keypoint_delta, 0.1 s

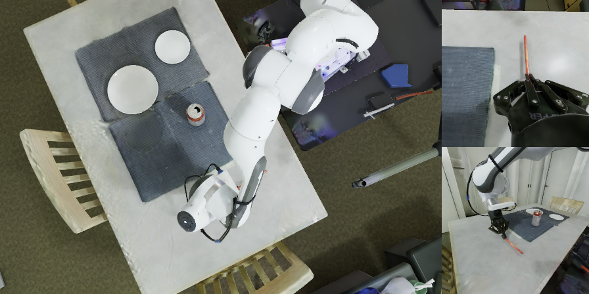R 66 1378 26, 46 84 29, 51 2 -86, 7. Camera 1410, 1 99 13, 100 -1 0

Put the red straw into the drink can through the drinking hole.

R514411526473515492460519502
